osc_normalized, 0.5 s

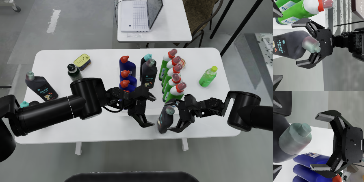R 388 -154 151, -1 84 -54, 100 1 1, 104. L 394 -110 191, -12 -83 -54, -99 14 0, 105. Camera 146 -7 851, 47 -3 -88, -2 -100 2

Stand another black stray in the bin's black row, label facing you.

[0.003, -0.193, 0.127, 0.000, 0.000, 0.000, -0.94, -0.001, -0.055, -0.038, 0.002, -0.001, 0.030, -0.96]
